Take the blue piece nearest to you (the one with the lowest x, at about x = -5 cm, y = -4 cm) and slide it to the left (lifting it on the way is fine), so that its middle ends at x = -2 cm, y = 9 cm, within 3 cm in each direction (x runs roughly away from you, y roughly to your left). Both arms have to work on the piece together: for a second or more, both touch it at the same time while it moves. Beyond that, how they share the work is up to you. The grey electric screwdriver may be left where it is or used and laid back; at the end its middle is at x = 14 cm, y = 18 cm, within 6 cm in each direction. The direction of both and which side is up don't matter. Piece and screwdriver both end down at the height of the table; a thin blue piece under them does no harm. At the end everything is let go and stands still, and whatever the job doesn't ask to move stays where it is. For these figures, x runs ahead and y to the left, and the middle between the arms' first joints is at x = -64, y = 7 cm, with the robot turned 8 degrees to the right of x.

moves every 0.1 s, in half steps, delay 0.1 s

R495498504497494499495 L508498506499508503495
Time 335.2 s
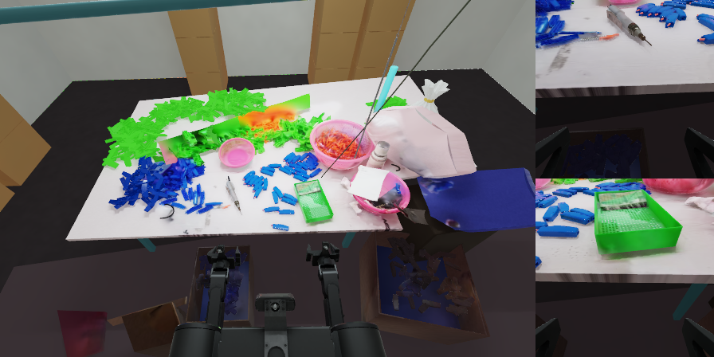C551 R553779375495538592600502504098e567775256 L443779372502538593600501498098e431774252

R488496508496488495495 L520496510497518503495
R480490517494480494488 L529492518494528506488
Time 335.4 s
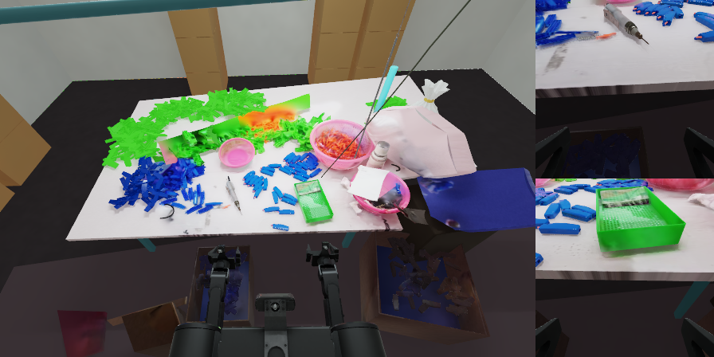C551 R551780375493540591600502507094e568775256 L445780372505539592600501494095e429774253

R474482530493474492492 L542484530492536509491
R471478539497474491488 L554478541494536508487
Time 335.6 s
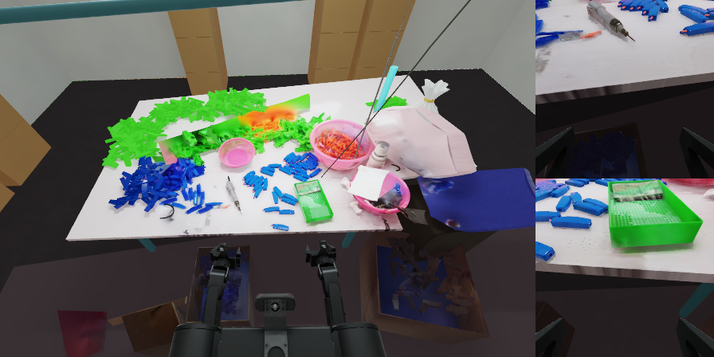C551 R548778377485543589599501516085e571774260 L449778375516542589598503481086e425773257

R466486537493476492492 L558488542492534509491
R476498523494484494500 L543498528493524504495
